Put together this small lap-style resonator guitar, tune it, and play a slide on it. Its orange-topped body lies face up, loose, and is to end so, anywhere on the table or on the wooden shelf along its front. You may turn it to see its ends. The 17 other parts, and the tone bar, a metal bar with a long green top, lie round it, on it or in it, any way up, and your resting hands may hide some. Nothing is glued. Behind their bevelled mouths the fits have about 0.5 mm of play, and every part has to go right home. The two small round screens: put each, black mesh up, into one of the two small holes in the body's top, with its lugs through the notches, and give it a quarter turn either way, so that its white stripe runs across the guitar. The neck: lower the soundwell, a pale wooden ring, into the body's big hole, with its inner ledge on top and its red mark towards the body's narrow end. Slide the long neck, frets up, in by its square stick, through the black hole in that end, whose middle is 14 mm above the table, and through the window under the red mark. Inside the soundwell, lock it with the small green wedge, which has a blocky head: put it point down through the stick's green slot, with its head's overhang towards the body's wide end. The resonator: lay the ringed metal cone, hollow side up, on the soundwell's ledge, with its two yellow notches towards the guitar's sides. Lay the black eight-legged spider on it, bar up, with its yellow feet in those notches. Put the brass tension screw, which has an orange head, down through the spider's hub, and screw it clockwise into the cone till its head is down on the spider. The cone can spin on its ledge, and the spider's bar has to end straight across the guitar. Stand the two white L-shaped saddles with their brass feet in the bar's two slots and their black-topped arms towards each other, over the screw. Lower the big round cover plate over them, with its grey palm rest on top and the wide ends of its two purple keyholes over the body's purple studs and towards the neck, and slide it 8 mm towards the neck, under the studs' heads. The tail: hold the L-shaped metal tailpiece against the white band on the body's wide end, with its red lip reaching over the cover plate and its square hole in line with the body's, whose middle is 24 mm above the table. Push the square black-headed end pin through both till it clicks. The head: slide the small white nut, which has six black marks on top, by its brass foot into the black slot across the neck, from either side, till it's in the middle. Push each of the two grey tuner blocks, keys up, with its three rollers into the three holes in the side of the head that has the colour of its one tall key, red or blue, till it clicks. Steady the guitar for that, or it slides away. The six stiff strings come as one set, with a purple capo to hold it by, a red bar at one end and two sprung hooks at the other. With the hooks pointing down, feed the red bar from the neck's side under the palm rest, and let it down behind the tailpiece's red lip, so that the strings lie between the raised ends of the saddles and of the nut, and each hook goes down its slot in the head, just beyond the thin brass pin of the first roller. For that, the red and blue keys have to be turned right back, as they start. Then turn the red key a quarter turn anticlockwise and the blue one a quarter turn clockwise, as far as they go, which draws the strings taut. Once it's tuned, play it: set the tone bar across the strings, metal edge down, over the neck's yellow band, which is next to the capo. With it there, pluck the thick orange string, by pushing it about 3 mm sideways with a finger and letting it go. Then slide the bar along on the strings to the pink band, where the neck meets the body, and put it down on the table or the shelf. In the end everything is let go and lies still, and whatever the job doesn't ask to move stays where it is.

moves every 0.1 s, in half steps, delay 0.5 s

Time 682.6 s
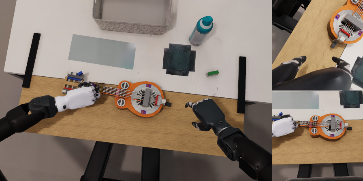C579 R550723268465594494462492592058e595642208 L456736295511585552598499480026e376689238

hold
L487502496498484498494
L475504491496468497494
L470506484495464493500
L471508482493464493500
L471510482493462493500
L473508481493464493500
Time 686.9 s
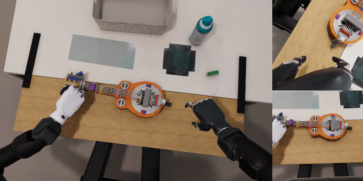C579 R550723268465594494462492592058e595642208 L439740291484591539585493552008e374714220

L502500500500462498496
L504500499500462498496e566568497
L504500499500462498496e574574494
L504500499499462496496
L504502499499462496496
L504502501500462498496e587554499
L504504501498462498496e596556493
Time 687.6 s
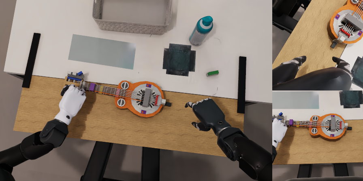C579 R550723268465594494462492592058e595642208 L439740291476590535574493567008e380720221

L502502502497460496496
L504504499497462496496
L506504499498462498496
L504504497499476496496
L505506495497492494496
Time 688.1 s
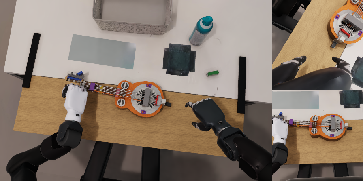C579 R550723268465594494462492592058e595642208 L439740292466590527549493587008e398733221

L502504498
hold
hold
L500502500500500500518
L502502500500500500518
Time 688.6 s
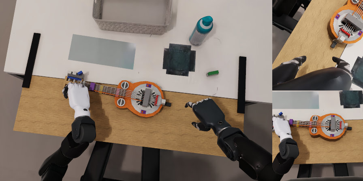C579 R550723268465594494462492592058e595642208 L439740292460590517524493597008e421743217

L502500500500500500512
hold
hold
hold
hold
L502492500
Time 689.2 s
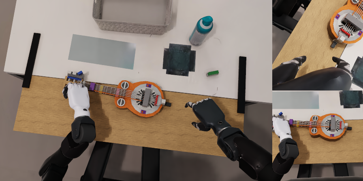C579 R550723268465594494462492592058e595642208 L439740292461590516524493597016e421743217

L502484498
L506474497e546506494
L508464497e558506496
L508476499
L504490499
L500496500
hold
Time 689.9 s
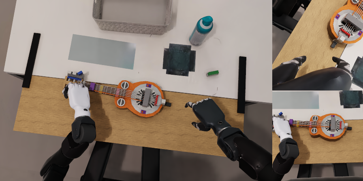C579 R550723268465594494462492592058e595642208 L439739292460590516524494597017e423743217

L498496500
L498496500
hold
L498498500500514502511
L498500500501530504511
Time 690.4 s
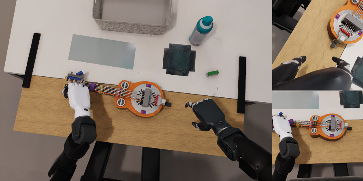C579 R550723268465594494462492592058e595642208 L440736291461591516524494597017e428744216

L492500497501536506507
L485502494501536506500
L485502496501536506500e397480497
L483502496501536508500e385468501
L482500498501536510500
L486500498501536508500
L488502498501536508500e399450499
L486504498501536508500e395438502
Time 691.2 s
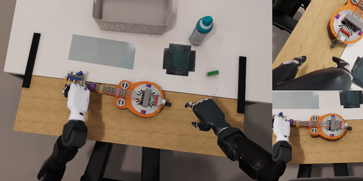C579 R550723268465594494462492592058e595642208 L442735291466590527550493586026e417743215

L482502498499536510500
L482502500499536510500
L484502500501536508500
L484506500499536508500e426424506
L484506500499536508500e429416511
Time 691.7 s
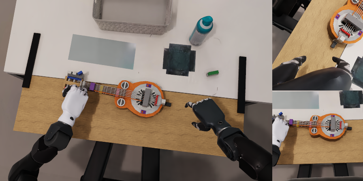C579 R550723268465594494462492592058e595642208 L441735290474588539576494565026e394735214

L480502503501536510500
L484502504501534508500
L486504502499534508500
L488504502499536508500e469428522
L486502504501536508500e471424528
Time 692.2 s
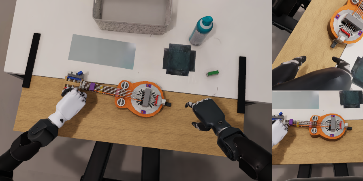C579 R550723268465594494462492592058e595642208 L441736289485587547594497535026e376721214

L483500506501536510500
L485498508501534508500
L489498508501534506500
L491500507501536506500e503450536
L491502509501520506500e502456530
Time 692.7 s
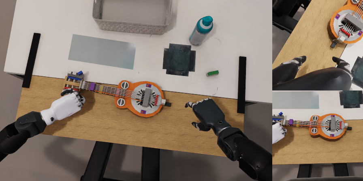C579 R550723268465594494462492592058e595642208 L440736287498586550600501502026e368707217

L492502517503504504500
L498498512
L499500506
hold
hold
